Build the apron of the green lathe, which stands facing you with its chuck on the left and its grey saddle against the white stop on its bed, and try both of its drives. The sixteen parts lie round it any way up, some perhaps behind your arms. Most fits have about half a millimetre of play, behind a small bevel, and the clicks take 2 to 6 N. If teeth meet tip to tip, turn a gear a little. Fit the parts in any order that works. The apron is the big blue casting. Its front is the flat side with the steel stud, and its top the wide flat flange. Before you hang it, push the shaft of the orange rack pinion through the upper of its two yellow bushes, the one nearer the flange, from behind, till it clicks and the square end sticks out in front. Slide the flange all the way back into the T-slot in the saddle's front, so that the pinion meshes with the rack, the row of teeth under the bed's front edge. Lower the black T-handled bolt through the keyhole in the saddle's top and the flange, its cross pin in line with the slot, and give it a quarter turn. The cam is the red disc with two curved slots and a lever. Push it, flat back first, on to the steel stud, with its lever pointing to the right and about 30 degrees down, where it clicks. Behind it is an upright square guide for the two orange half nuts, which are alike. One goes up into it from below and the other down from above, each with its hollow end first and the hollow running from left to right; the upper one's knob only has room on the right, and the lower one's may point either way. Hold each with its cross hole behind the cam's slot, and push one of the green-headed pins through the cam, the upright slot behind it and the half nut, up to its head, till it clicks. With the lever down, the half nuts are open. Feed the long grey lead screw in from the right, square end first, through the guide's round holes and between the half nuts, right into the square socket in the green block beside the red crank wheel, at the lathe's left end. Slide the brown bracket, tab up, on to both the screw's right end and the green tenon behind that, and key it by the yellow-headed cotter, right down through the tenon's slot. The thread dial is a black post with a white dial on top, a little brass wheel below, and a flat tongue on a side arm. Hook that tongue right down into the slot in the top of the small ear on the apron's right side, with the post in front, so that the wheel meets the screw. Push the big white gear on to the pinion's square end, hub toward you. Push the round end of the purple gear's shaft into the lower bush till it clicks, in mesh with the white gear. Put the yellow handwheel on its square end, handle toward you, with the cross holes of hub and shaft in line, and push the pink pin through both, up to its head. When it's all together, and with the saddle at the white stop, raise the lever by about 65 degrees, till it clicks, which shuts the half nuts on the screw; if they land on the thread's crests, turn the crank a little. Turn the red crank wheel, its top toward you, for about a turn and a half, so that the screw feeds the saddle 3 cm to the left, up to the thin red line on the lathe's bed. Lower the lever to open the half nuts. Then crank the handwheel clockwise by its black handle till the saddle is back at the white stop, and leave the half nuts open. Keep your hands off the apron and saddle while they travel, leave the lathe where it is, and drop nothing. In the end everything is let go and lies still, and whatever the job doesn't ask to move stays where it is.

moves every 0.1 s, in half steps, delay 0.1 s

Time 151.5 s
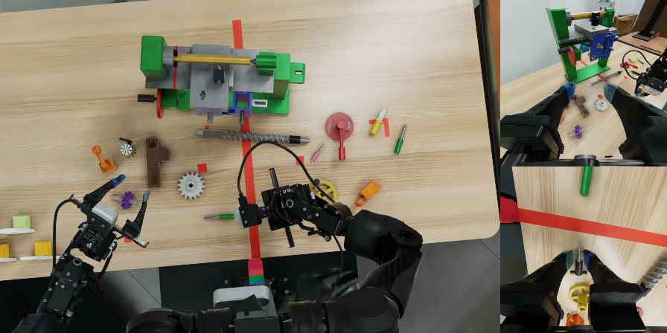C585 R510863254480597490477505597014e567790235 L449812267555530578581501442041e414759188

R499462530495530506490 L544510505519514526500
R503476532491536505490 L546510505521514526500
R505478533491536505490 L548510505521514526500
R505480533491536505490 L548512505519514526500
